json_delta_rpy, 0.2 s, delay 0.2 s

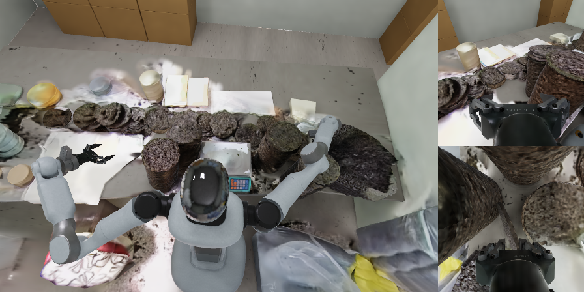R 537 -608 186, -9 -6 -99, 98 14 -10, 29. L 299 573 426, 68 -42 -60, -51 -86 1, 102. Camera -192 -43 1540, 46 3 -89, 11 -99 2

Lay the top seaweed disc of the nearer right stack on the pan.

{"right": {"position": {"x": -5.3, "y": -0.2, "z": 1.6}, "rotation": {"roll": -0.2, "pitch": 1.1, "yaw": -1.0}, "grip": 0.28}}
